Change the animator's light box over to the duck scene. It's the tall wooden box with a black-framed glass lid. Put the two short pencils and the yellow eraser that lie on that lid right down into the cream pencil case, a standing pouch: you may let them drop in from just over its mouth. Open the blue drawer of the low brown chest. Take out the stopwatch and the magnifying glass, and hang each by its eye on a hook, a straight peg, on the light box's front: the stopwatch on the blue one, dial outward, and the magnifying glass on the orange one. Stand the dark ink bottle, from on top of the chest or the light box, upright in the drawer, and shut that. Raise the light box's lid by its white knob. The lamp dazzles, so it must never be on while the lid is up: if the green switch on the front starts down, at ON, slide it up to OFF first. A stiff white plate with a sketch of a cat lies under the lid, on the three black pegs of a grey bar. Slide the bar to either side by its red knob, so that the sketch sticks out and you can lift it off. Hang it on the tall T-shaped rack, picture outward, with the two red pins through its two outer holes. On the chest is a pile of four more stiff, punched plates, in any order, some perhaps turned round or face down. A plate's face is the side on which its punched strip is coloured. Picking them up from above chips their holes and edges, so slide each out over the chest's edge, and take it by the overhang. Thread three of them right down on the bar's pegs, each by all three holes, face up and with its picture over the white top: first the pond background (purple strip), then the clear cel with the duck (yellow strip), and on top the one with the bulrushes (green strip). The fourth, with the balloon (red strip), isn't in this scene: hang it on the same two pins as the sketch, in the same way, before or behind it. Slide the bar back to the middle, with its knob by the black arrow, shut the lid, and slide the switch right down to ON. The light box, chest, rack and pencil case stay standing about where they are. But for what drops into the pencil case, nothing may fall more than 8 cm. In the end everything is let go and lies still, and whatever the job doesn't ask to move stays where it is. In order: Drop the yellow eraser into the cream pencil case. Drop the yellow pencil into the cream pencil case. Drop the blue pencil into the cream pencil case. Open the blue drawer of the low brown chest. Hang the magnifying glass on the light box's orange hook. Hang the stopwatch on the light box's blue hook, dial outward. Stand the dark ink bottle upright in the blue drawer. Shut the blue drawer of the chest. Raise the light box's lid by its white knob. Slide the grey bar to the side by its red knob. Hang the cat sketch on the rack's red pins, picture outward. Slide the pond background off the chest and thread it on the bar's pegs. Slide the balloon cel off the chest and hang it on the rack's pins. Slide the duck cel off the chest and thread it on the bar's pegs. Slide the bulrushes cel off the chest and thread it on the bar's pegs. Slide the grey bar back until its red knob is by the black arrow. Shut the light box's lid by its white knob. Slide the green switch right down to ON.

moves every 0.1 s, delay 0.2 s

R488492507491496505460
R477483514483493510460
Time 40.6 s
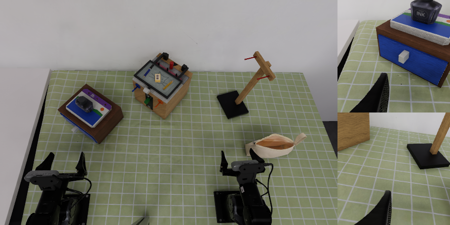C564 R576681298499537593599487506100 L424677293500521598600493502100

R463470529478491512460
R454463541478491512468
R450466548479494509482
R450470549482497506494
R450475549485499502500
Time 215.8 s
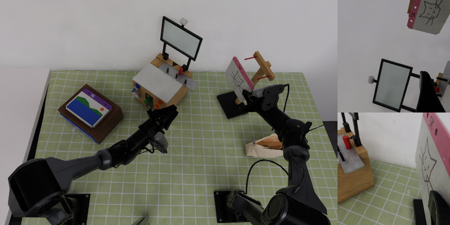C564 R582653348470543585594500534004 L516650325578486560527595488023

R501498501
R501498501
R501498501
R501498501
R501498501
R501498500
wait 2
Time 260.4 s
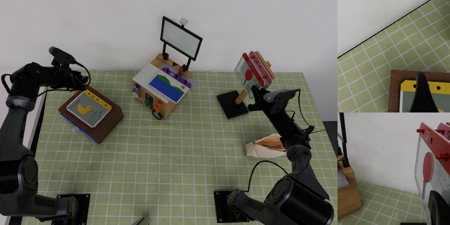C564 R591650351470520593595498531004 L432657359534571562588500452030

R502499500
hold
hold
hold
hold
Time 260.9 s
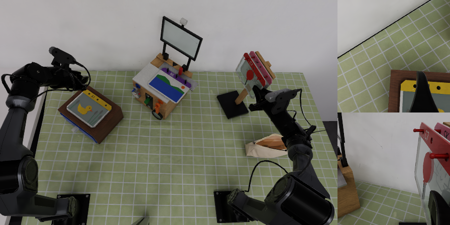C564 R591650351469520593595498532004 L432657359534571562588500452030

hold
hold
R500500500500500500514 L490516499495502502500
R501500500500500500511 L481531497489504504500
R505498487500500500506 L474545494485506504500
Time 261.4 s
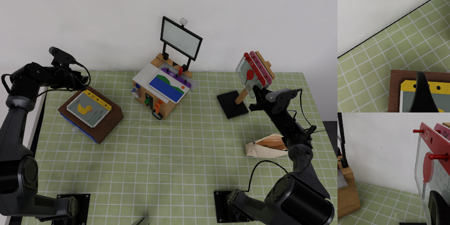C564 R591650351469520593595498532007 L432657359534571562588500452030

R509498474 L472553490482507504500
R510499465 L474549487483508504500
R508501462 L477543486484508503500
R494506470497497504500 L484535488488506502500
R480511480496494508500 L489531491492505501500
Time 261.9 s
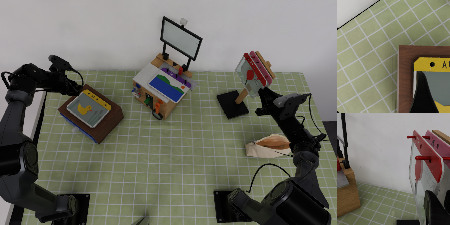C564 R596646342470517594595497531014 L421674357535583544585493447030

R456519493495490515500 L494528494495503501500
R439523501494488521500 L497528494496502501500
R427525504493486524500 L499525496497501500500
R426524503492487526500 L500521497
R427525500489488526500 L504515495
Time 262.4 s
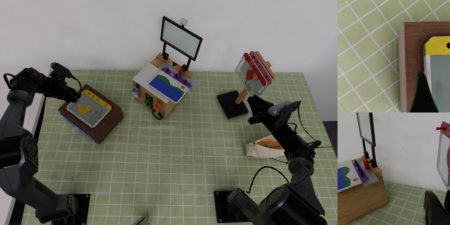C564 R578651339453514587588518545014 L419683355535586538583491445030

R427525497487488526500 L507511493
R428526493485489524500 L514508487
R429527490483491523500 L522505483
R430529488481492522500 L525503482
R430530488479493521500 L525503482
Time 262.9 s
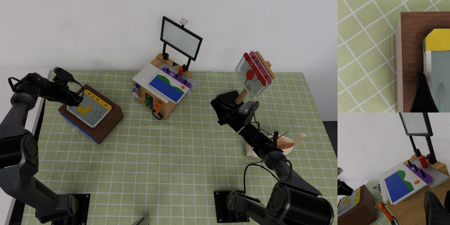C564 R545657337432505573564553556014 L421686352535586538583491445030

R431531488478496519500 L522504484
R432531489477497518500 L519504486
R433532490477500516500 L515504488
R432532490477502515500 L512504489
R431530491479504514500 L510504491
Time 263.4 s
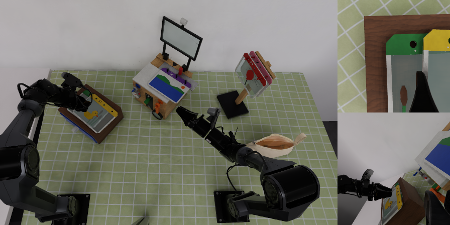C564 R515666331424503565538583541014 L429685347535586538583491445030

R432529491480505514500 L509504491
R436529488481507513500 L508505492
R439528485483507513500 L507505493
R448527483485507512500 L506505493
R455526482486507511500 L505505493
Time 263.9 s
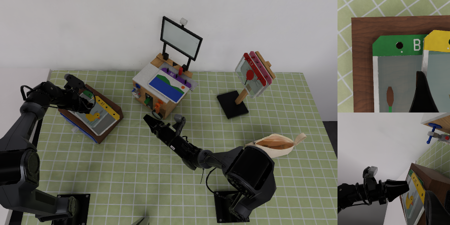C564 R485676327428505569521597515014 L431685346535585539583491445030

R464522483489506509500 L505504493
R469520484490505508500 L505503493
R475517489493504506500 L502495495
R478514493495503505500 L499487496
R483511499498502503500 L487482489498501501500
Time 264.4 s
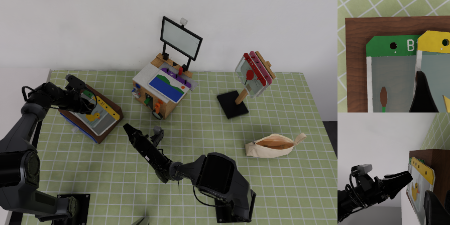C564 R468684320433505574506600499014 L433685345535585539583491445030

R487508503500501502500 L477481481499502502500
R491506504 L471485475499501503500
R493505504501499500500 L471488474499502504500
R496504503 L476493474498502503500
R497504502 L480496475497502503500
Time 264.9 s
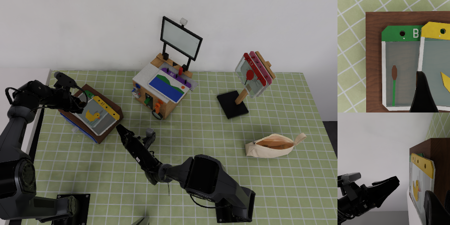C564 R463686322435502576501600498014 L425676341533585542584494446030

R497504500501499499500 L485498478497502502500
R496504500 L488500481497502502500
R497504499 L491501484497503502500
R498504498 L493502485497503501500
R499504497500498498500 L495503487497502501500
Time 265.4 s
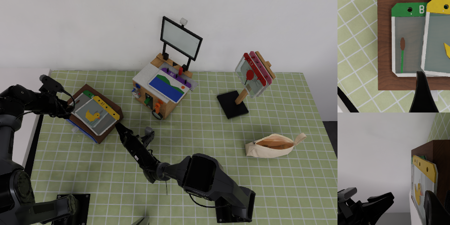C564 R462686324436501577499600498014 L418672335531585542584497446030

R499505497500498497500 L497504489497502501500
R500505498 L498504490497502500500
R500505498 L498505490497502500500
R500505498 L499505491497502500500
R500505497 L500505492497502500500
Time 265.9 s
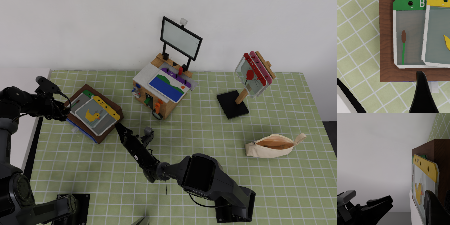C564 R462686324435500576499600499014 L416671333530586542584497446030

R500505497 L501505493497502500500
R500505498 L501505493497502500500
R500505497 L501505493497502500500
R500505497 L501505493497501500500
R500505497 L501506493497501500500
R500505497 L500505495497501500500
R500505497 L500504496
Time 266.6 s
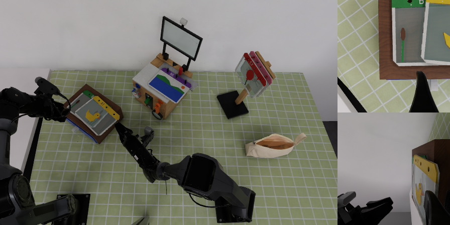C564 R462686324435500576499600499014 L416672332530586542584497446030

R500505498 L500503496
R500505498 L500503496
R501504498 L500503497
R501504499 L500503497
R501504499 L500503497
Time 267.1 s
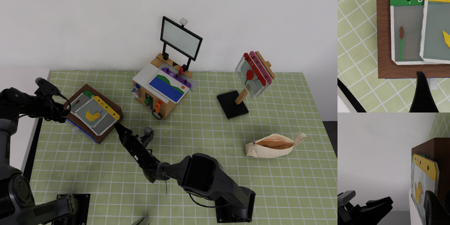C564 R461686323435501576500600499014 L416672332530586541584497445030

R501503499 L500503497
R501503499 L500503497
R501503499 L500503497
R501503499 L500503497
R501503499 L500502498
R500502499 L500502499
L500502499
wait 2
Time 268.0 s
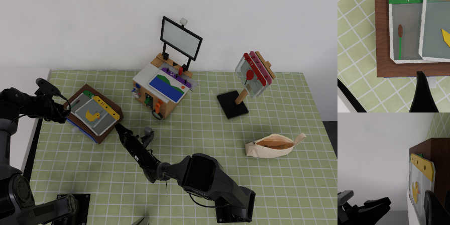C564 R462687323434502576501600499014 L416672331530586540583496445030

hold
hold
R500500500500500501512
R500500500500500501512
R500500500500500501506
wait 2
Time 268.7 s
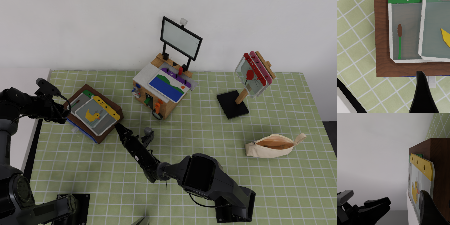C564 R462687323434502575501600499025 L416672331530587540583496445030

hold
R494499504501503501500
R488499509501506501500
R485498510501507502500
R486497510501507501500
R488499507500506500500
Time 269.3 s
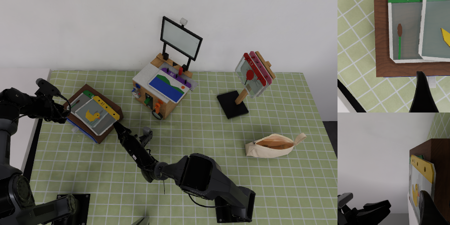C564 R459687325438500578499600500025 L416672331530587540583496445030

R490500506500505500500
R493501505500504500500
R494501504500503500500
R495500502
R495499501
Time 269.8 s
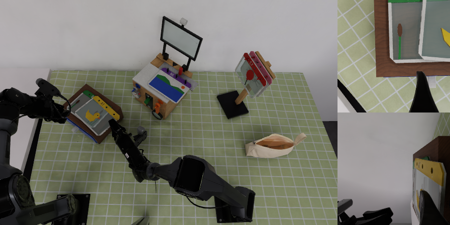C564 R455687327442498582499600501025 L416672331530587540583496445030

R496499501
R497500500
R498500500
R498500500
R498500500
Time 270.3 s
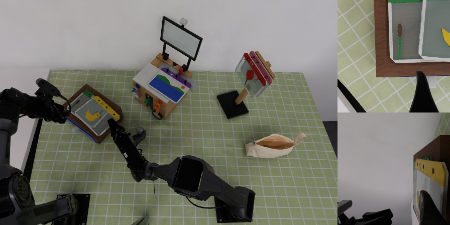C564 R455687328443498582499600501025 L416672331530587540583496445030

R498500500
R498500500
hold
hold
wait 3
R500500500500501500474
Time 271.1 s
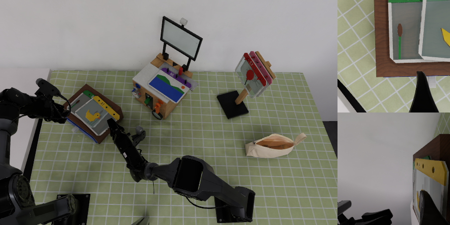C564 R454687328443499582499600501025 L416672331530587540583496445030

R500500500500501500474
R500500500500501500489
hold
hold
hold
